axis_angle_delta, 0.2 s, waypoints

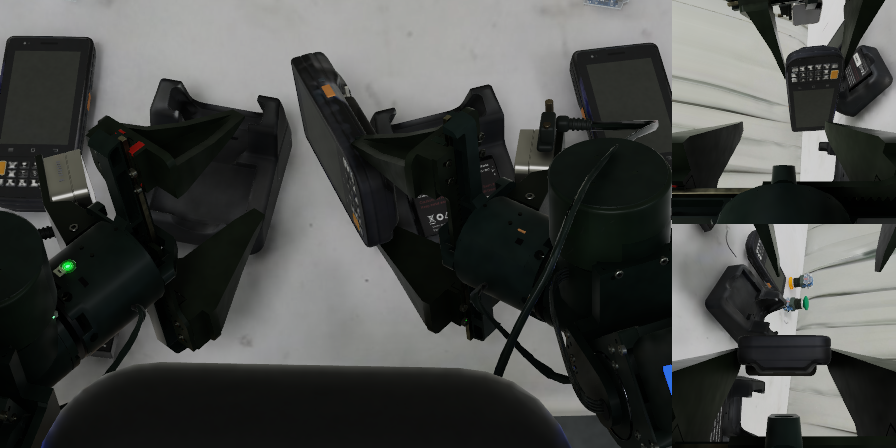R 423 -10 147, 60 73 -33, 34 14 93, 68. L 413 75 176, 74 -66 -11, -23 -10 -97, 83. Camera -9 4 849, 50 1 -87, 2 -100 0

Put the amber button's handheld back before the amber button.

right position: -0.2 1.1 2.8; rotation: 0.44 -0.69 0.57 6.5; gripper: 2.7
left position: 0.1 0.1 0.0; rotation: -0.29 -0.08 0.95 0.9; gripper: 8.4
